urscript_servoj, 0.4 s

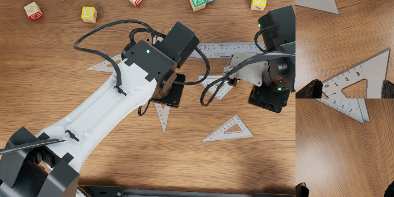R joints 16 95 63 -57 -2 -57, 272 -167 80, -1 3 -100, 95 -31 -2, 74. L joints -36 103 71 -59 0 -24, 254 61 76, -2 0 -100, -21 -98 1, 55. Camera 139 2 851, 13 11 -99, 3 -99 -11
servoj([0.2781, 1.6595, 1.0933, -0.9999, -0.0328, -0.9872]) # right
rq_move(75) # right
servoj([-0.6353, 1.7902, 1.2396, -1.0255, 0.0065, -0.4160]) # left
rq_move(121) # left

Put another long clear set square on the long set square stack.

servoj([0.1305, 1.8858, 1.3901, -1.0627, 0.0053, -0.7458]) # right
rq_move(72) # right
servoj([-0.8727, 1.8959, 1.3710, -1.0393, -0.0132, -0.1268]) # left
rq_move(130) # left
